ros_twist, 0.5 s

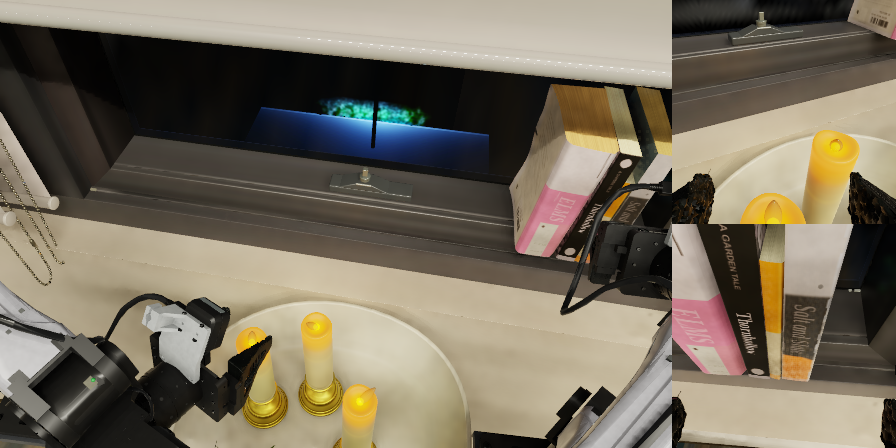R 192 -354 229, 83 1 -55, -1 -100 -4, 94. L 75 88 145, 85 -48 -24, -49 -87 2, 67. Camera -217 -57 683, 66 8 -75, 12 -99 0

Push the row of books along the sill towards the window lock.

right_twist: {linear: {x: 0.000, y: 0.000, z: 0.000}, angular: {x: 0.00, y: 0.00, z: 0.00}}
right_gripper: {position: 0.094}
left_twist: {linear: {x: 0.007, y: -0.024, z: 0.113}, angular: {x: -0.01, y: -0.02, z: 0.06}}
left_gripper: {position: 0.068}
